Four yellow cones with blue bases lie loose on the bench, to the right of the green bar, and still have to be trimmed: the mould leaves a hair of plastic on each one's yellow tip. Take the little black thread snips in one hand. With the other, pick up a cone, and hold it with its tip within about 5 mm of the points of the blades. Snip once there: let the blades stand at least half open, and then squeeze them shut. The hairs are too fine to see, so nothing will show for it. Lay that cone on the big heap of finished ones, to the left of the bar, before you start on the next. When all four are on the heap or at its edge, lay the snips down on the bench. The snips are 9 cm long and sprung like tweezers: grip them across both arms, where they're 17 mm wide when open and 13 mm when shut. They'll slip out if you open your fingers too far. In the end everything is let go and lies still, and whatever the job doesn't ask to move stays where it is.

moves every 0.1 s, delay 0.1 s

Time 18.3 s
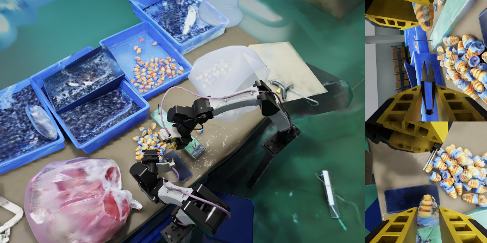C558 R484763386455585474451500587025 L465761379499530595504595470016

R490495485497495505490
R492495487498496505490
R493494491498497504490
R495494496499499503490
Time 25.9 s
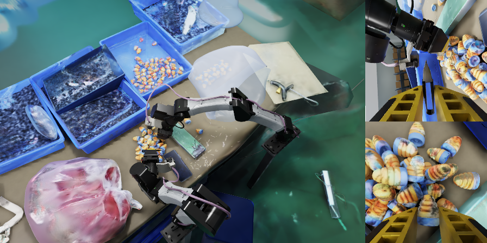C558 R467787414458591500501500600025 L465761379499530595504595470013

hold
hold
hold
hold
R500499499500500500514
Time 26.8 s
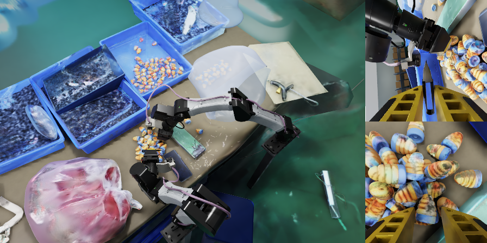C558 R468789414460591501501500600033 L465761379499530595504595470013

R543451502499515500500
R558434507500521502500
R566429510501525504500
R568442511501526505500
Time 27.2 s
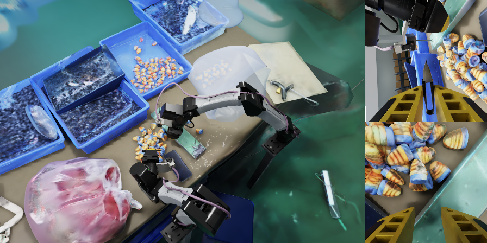C558 R484783415466594505515500599033 L465761379499530595504595470013

R565457512502525506500
R555480510502522506500
R548497508502520506500
R534506505501517506500
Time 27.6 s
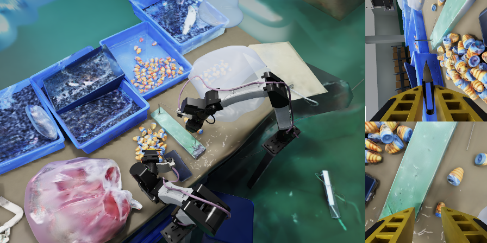C558 R507775419469594515538498592033 L465761379499530595504595470013

R523508503501515508500
R511502502502512509500
R506499502502510509500
R501493501502507509500
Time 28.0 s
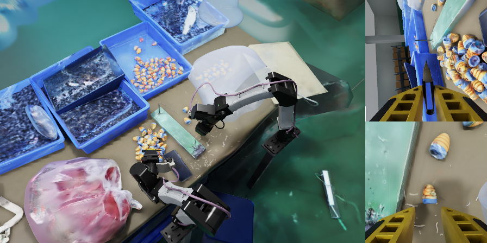C558 R519784420472594520551497586033 L465761379499530595504595470013

R500490501502506509500
R498487500502504508500
R497485499502503507500
R496483499501501506500
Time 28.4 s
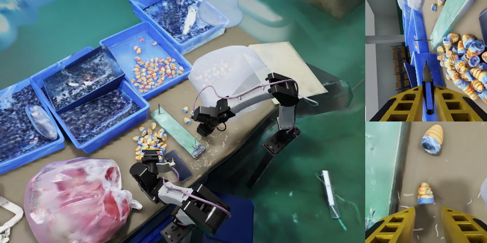C558 R520786421471593522556498583033 L465761379499530595504595470013

R497483499501500505500
R498484499501500505500
R498484499501500505500
R498484499501500504500
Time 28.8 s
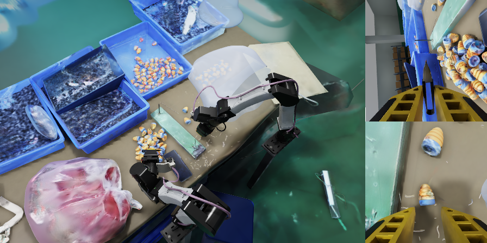C558 R520786421470593522557499582033 L465761379499530595504595470013

R497486499501500504500
R498492499
R499497499
hold
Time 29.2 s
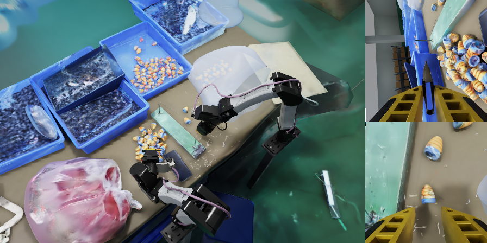C558 R519782421466591523557500582033 L465761379499530595504595470013

hold
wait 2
R500502502500498499508 L500500500499500500504
R499505503500497499508
R497513504500492500505
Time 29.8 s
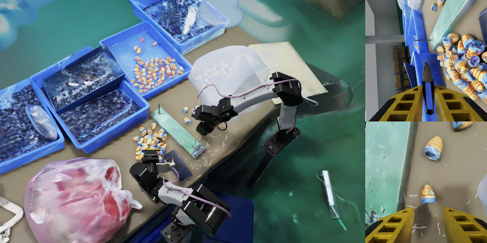C558 R519782421466591523557500582038 L465761379499530595504595470015

R496520504500487500500
R496528504500486499500
R496531504500487499500 L499498501
R495530502499490499500 L499497501
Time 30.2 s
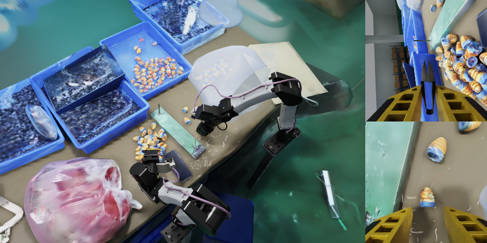C558 R518785422463590521549500587040 L465762379499531595506595469016

R496529501499493498500 L499497501
R497524501498495498500 L499496502
R498521500498497499500 L499496502
R500518501498498498500 L499496501
